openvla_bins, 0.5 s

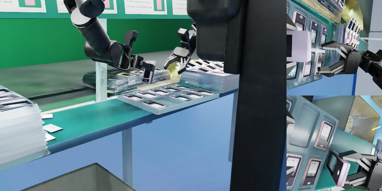R 140 -125 1376, -54 77 -34, -80 -34 50, 71. L 23 -125 1308, 67 20 72, 71 11 -69, 52. Camera 384, 0 -97 -26

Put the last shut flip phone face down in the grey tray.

117 120 130 72 158 134 173 148 118 145 161 139 75 91
